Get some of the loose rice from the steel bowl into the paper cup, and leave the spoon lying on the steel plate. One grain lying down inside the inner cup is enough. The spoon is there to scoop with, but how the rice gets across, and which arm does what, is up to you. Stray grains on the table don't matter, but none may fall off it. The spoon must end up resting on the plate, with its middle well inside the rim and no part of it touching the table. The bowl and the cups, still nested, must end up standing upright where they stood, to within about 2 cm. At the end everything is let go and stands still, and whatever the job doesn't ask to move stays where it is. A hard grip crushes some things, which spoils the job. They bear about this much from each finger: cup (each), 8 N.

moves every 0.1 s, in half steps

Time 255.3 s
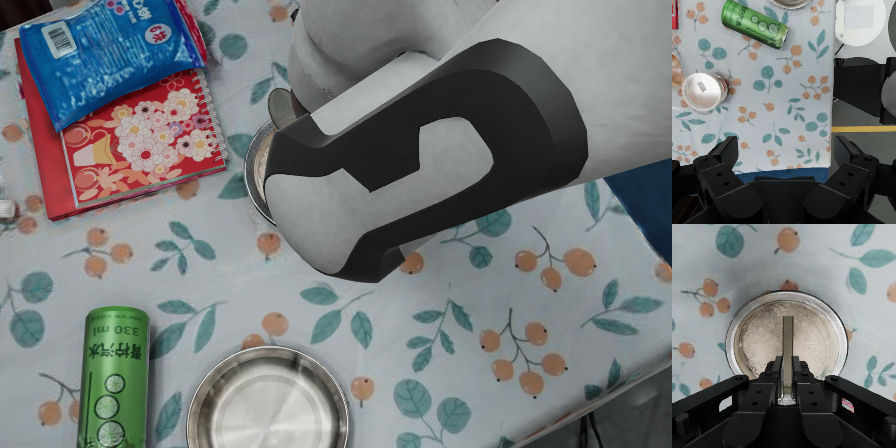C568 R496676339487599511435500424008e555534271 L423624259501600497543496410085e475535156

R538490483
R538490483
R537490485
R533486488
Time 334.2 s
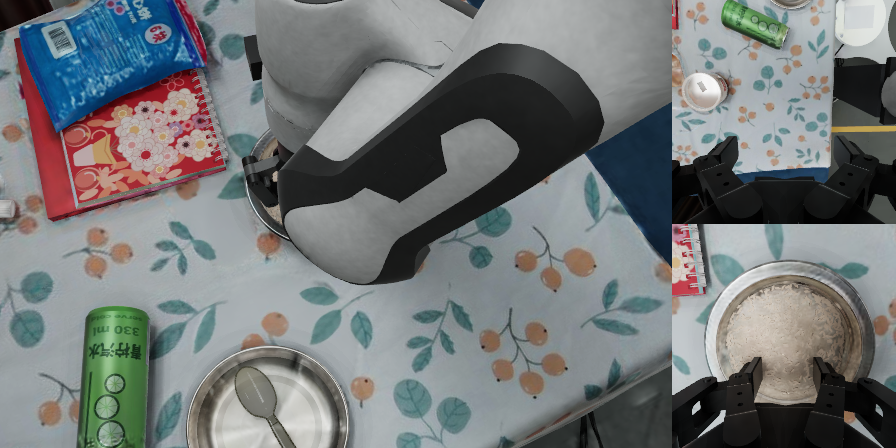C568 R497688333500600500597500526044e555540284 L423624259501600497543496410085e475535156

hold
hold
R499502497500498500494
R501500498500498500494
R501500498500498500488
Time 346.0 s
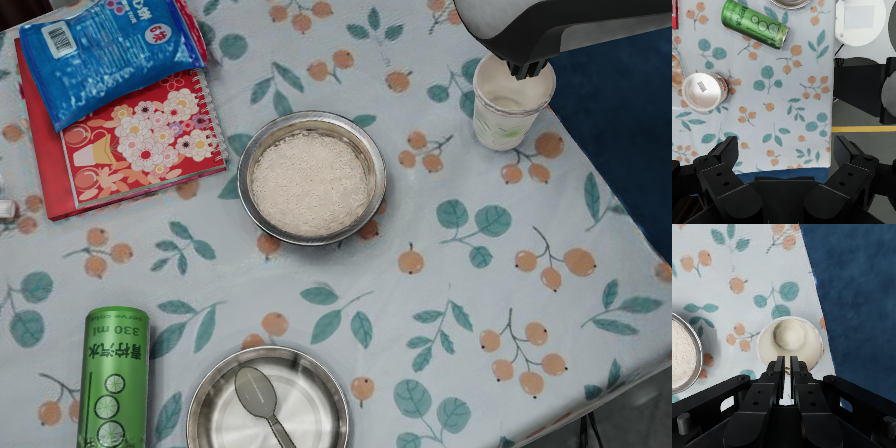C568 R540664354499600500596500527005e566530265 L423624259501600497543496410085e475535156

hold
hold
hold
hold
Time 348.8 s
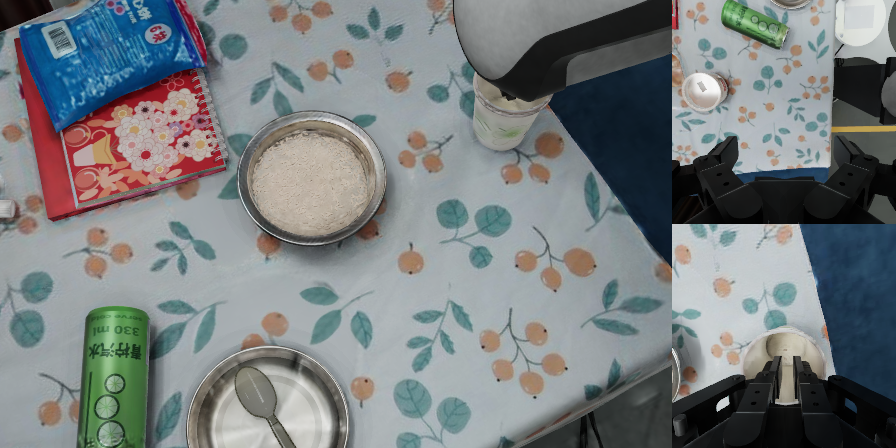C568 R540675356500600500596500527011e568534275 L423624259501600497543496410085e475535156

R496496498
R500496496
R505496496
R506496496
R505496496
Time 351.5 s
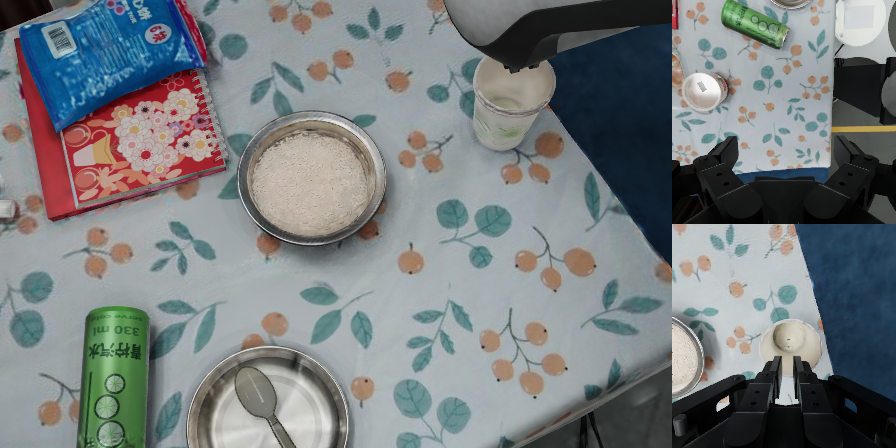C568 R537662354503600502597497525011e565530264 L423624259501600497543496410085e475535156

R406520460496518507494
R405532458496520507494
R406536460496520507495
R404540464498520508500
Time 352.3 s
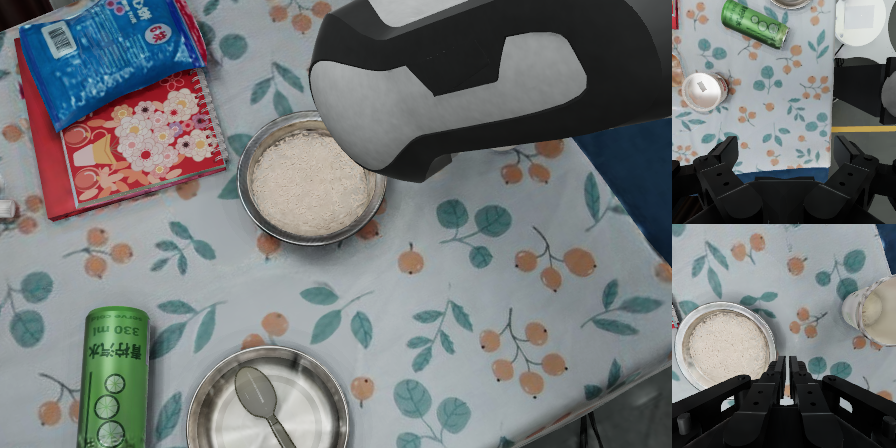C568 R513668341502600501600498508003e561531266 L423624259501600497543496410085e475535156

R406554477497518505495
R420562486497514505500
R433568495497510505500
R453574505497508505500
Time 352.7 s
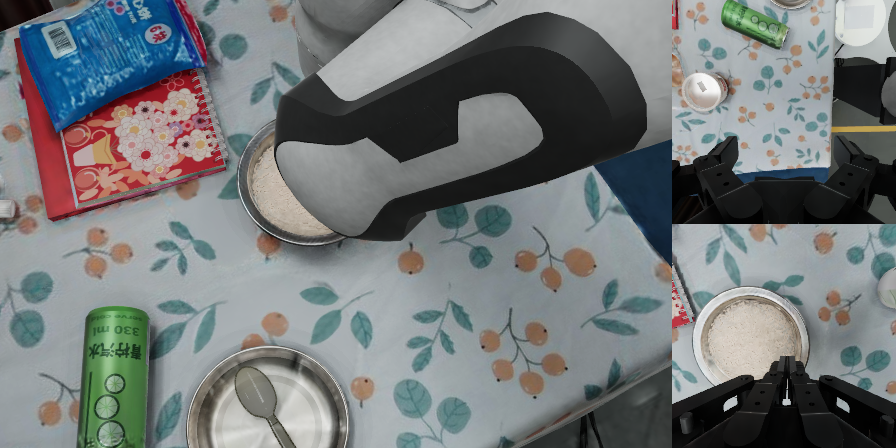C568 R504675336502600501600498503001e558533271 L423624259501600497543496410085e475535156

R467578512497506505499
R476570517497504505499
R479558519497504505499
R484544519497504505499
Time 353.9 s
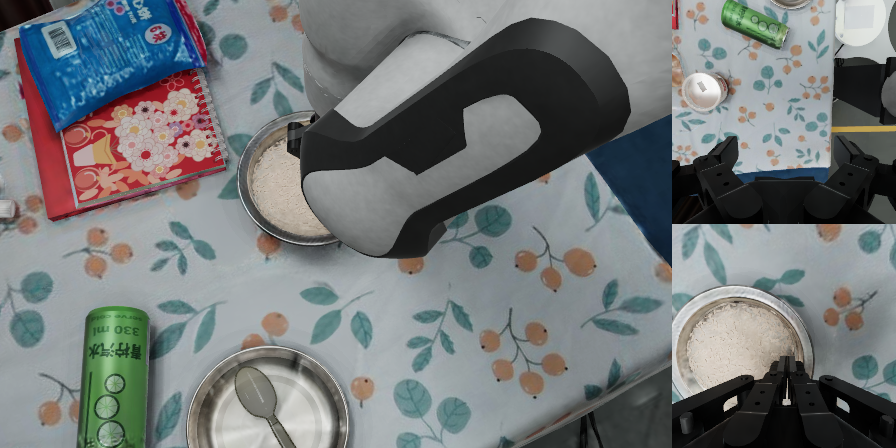C568 R505684337501600500600499500001e557537280 L423624259501600497543496410085e475535156

R516514508
R519514507
R521512506
R519512507
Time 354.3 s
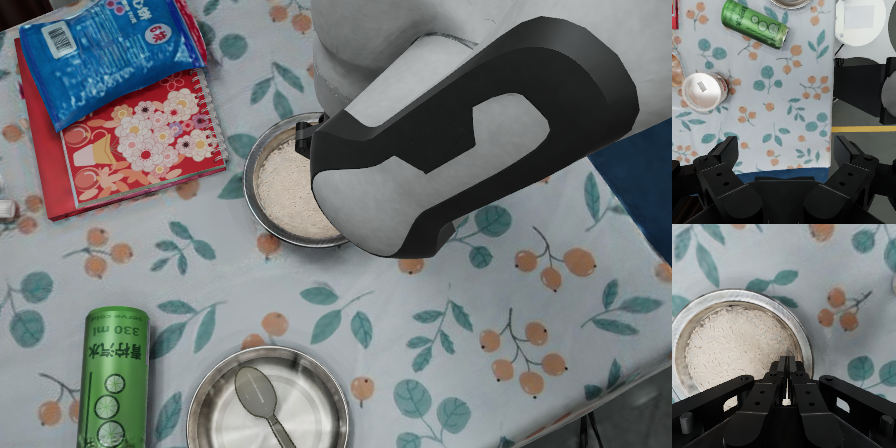C568 R507685337501600500600499499001e558537280 L423624259501600497543496410085e475535156

R514510507
R510508507
R508508506
R508508506
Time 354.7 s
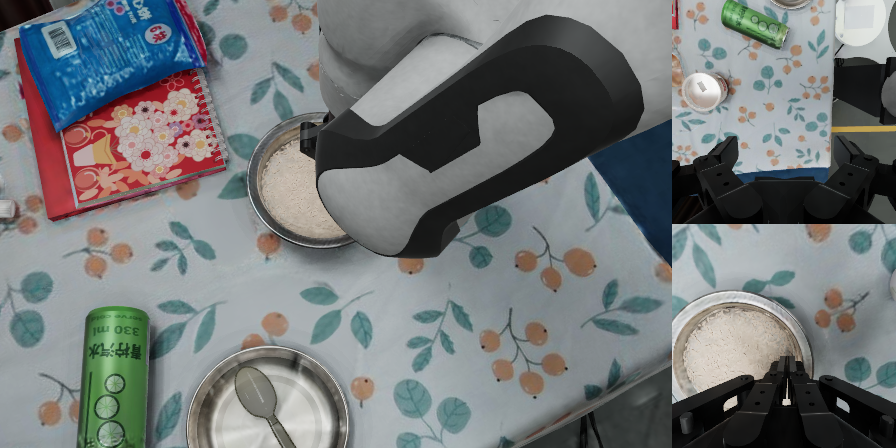C568 R508685337501600500600499500001e558537280 L423624259501600497543496410085e475535156

R506508505
R504506505
R501506503
R498506499
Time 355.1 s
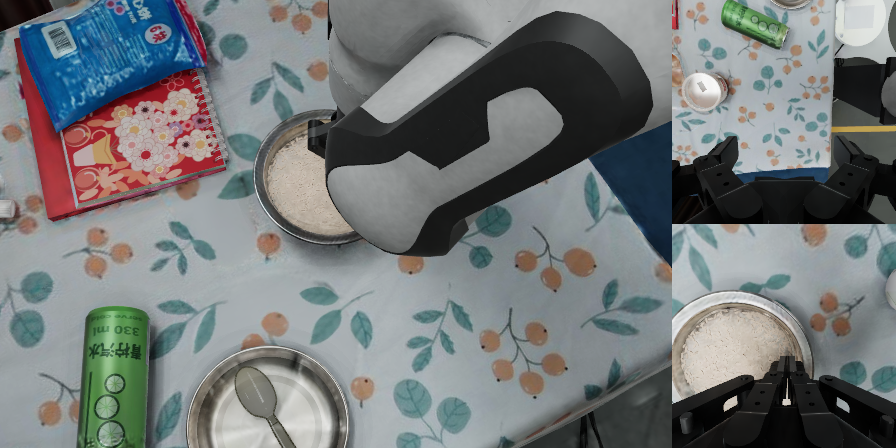C568 R509685338500600501600500501001e559537281 L423624259501600497543496410085e475535156

R496506498
R496506498
R496506498
R496506498
R495506497
R494504499
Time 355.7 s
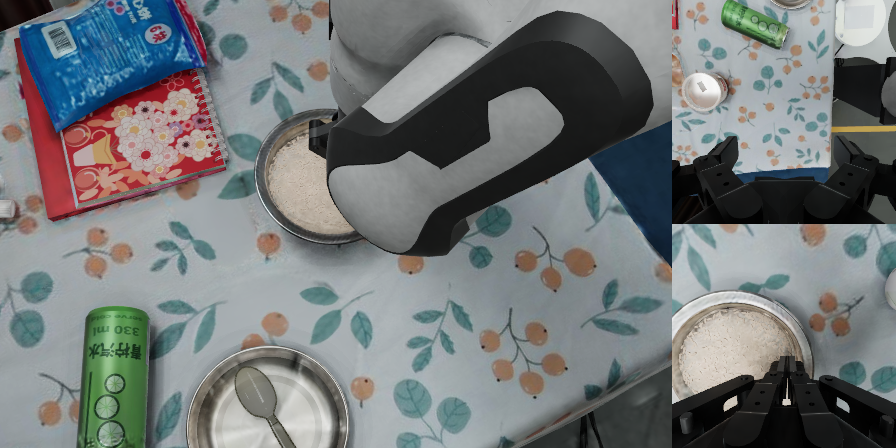C568 R509686338500600501600500501001e559538281 L423624259501600497543496410085e475535156

R494504499
R494504499
R494502499
R494502499
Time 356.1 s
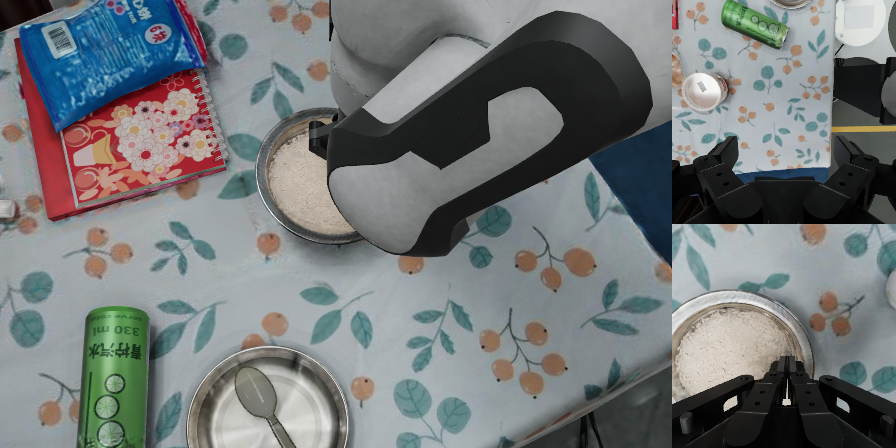C568 R509686338500600500600500501001e559538281 L423624259501600497543496410085e475535156

R494502499
R494500499
R496500500
R495498502
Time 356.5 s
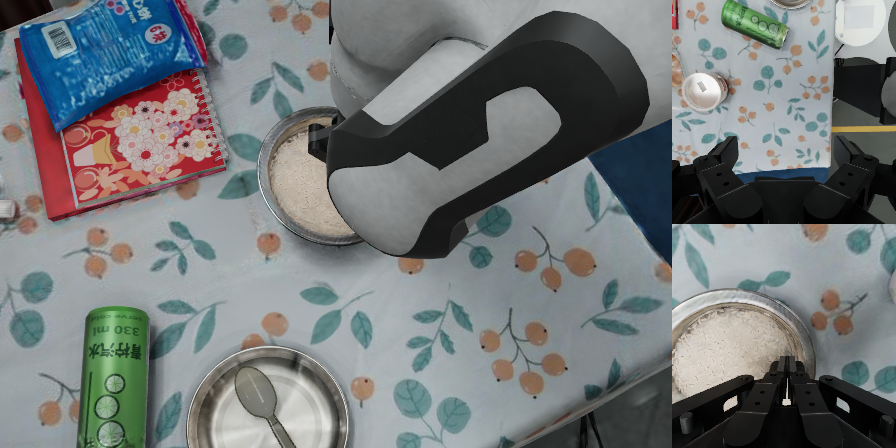C568 R509687337499600500600501500001e559538282 L423624259501600497543496410085e475535156

R496496503
R498492504
R500490504
R501490503
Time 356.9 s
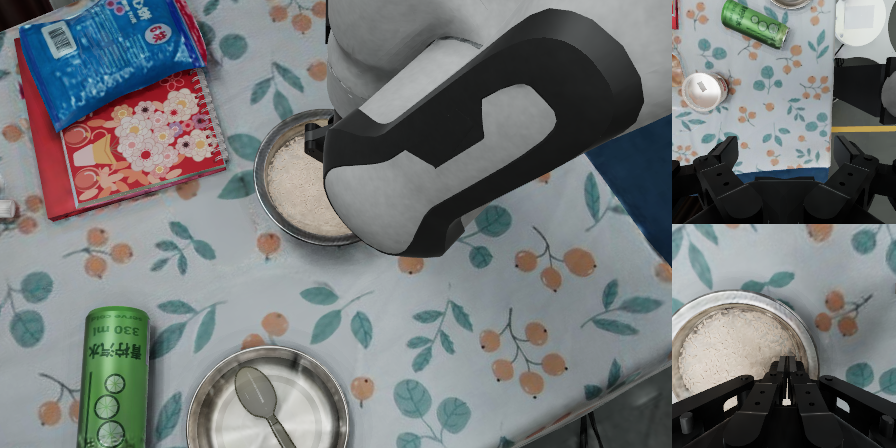C568 R508687338499600500600501500001e558538282 L423624259501600497543496410085e475535156

R504492500
R505494498
R505494498
R505494498
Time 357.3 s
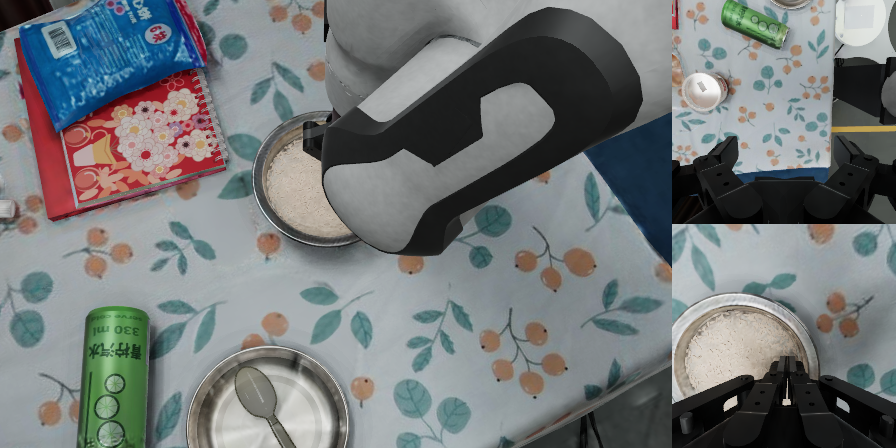C568 R507687338499600500600501500001e558538282 L423624259501600497543496410085e475535156

R501492498
R496490498
R489488499
R485486499
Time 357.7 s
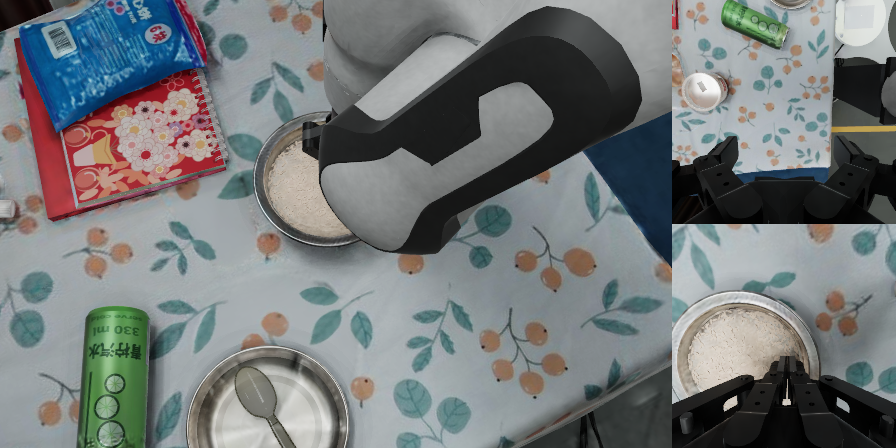C568 R507686338500600499600500501001e558538282 L423624259501600497543496410085e475535156

R479468501
R477448502
R479426502
R483410502
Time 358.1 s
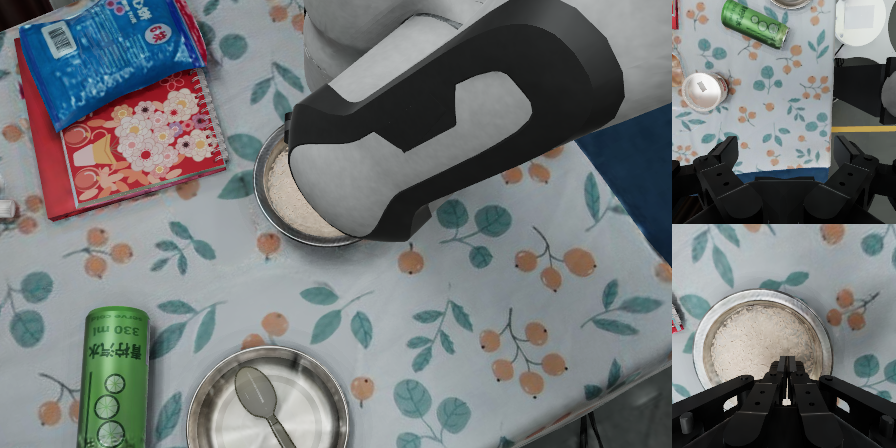C568 R503681337499600498600501500001e558536278 L423624259501600497543496410085e475535156

R491398504504500497520
R497392505504500497520
R501386507504500497540
R501384507504500500538
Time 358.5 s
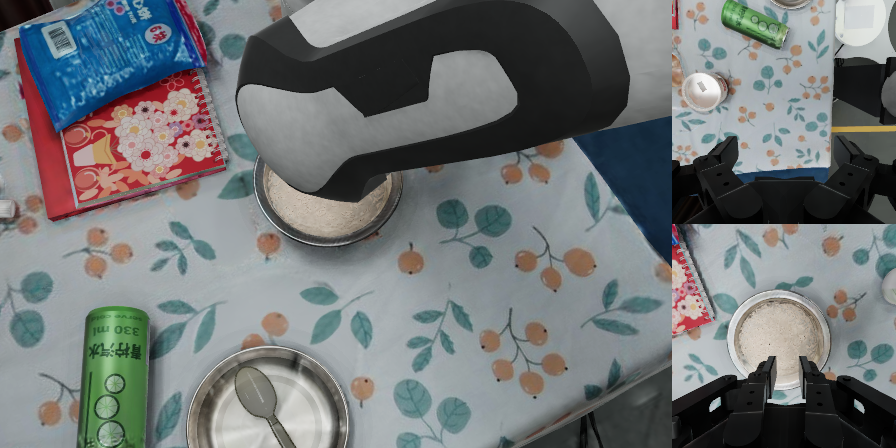C568 R501665337500600498600500501027e559532266 L423624259501600497543496410085e475535156

R501382507504500500540
R503382508504500500540
R505418507504502497540
R506452505503502499527
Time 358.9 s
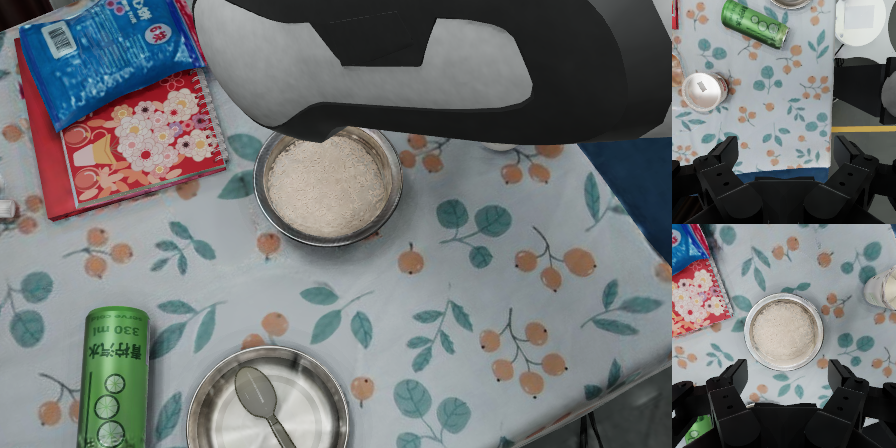C568 R500650337500600499600500501070e560529254 L423624259501600497543496410085e475535156

R506484505503502499515
R504502505
R504506505
R504506505
R504506505
R504506505
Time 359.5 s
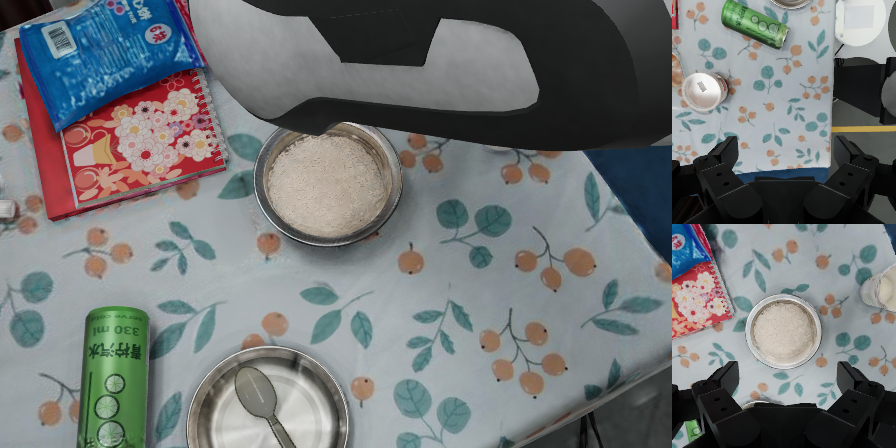C568 R500648338500600500600500501084e560529252 L423624259501600497543496410085e475535156

R504506505
R503506504
R501504503
hold
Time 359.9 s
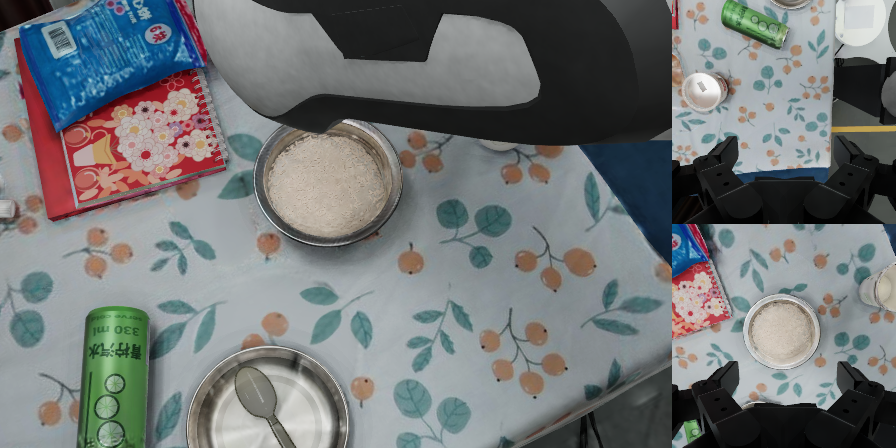C568 R501648338500600499600500500084e560529253 L423624259501600497543496410085e475535156

hold
hold
hold
hold
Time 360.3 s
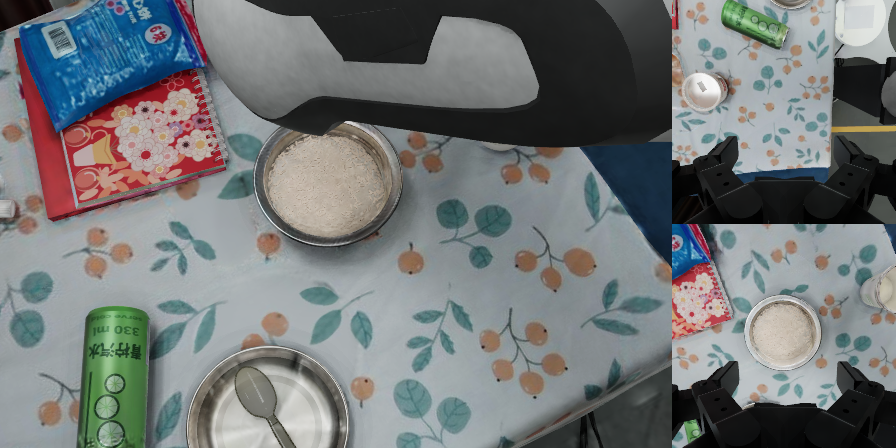C568 R500649338500600500600500501084e560529253 L423624259501600497543496410085e475535156

hold
hold
hold
hold
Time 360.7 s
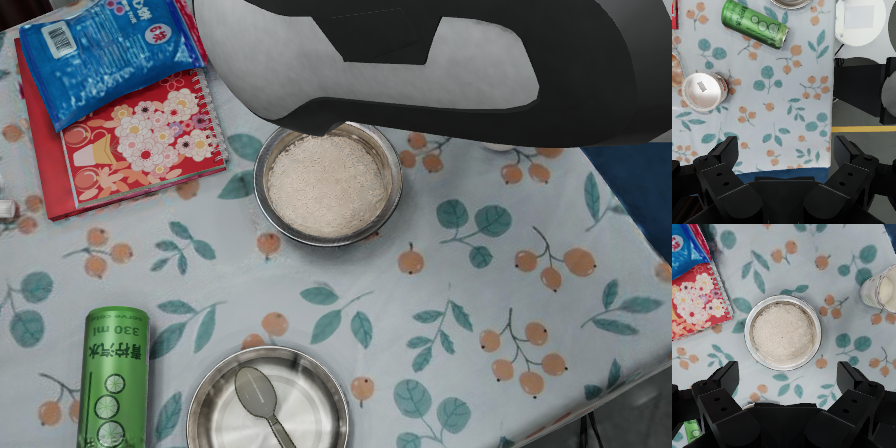C568 R500649338500600500600500501084e560529253 L423624259501600497543496410085e475535156

hold
hold
hold
hold
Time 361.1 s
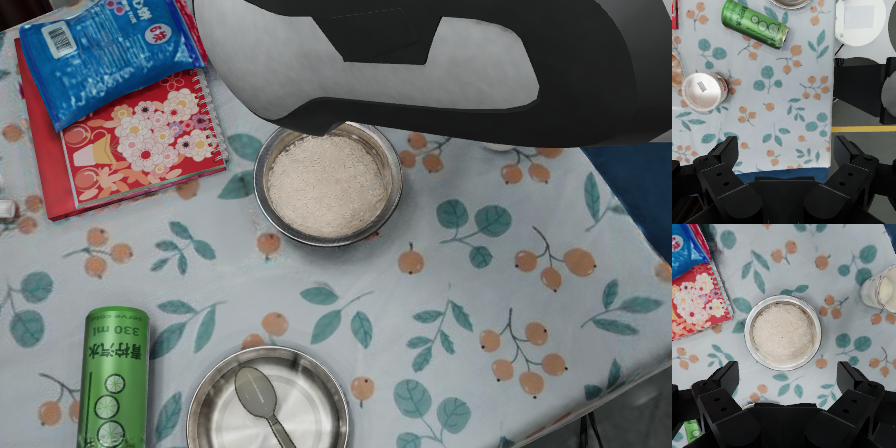C568 R500649338500600500600500501084e560529253 L423624259501600497543496410085e475535156

hold
hold
hold
hold
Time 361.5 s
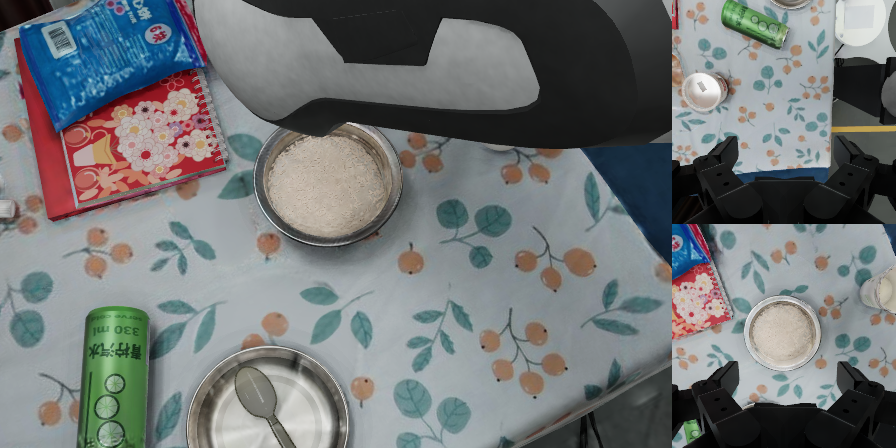C568 R501649338500600500600500501084e560529253 L423624259501600497543496410085e475535156

done
